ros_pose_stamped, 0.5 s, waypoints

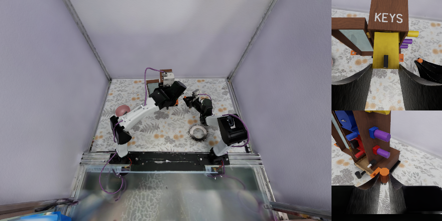R 406 -124 160, 76 65 0, 65 -76 -1, 17. L 355 7 304, 90 10 -43, 12 -99 1, 52. Camera -173 -1 957, 51 2 -86, 1 -100 -2
right_pose: {position: {x: 0.4061, y: -0.1242, z: 0.1596}, orientation: {x: -0.665, y: -0.243, z: -0.662, w: 0.246}}
right_gripper: {position: 0.0166}
left_pose: {position: {x: 0.3546, y: 0.0071, z: 0.3042}, orientation: {x: -0.844, y: -0.054, z: -0.533, w: 0.026}}
left_gripper: {position: 0.0521}

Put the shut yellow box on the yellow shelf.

right_pose: {position: {x: 0.4060, y: -0.1243, z: 0.1594}, orientation: {x: -0.665, y: -0.243, z: -0.662, w: 0.246}}
right_gripper: {position: 0.0000}
left_pose: {position: {x: 0.3676, y: 0.0038, z: 0.2854}, orientation: {x: -0.850, y: -0.043, z: -0.523, w: 0.030}}
left_gripper: {position: 0.0116}
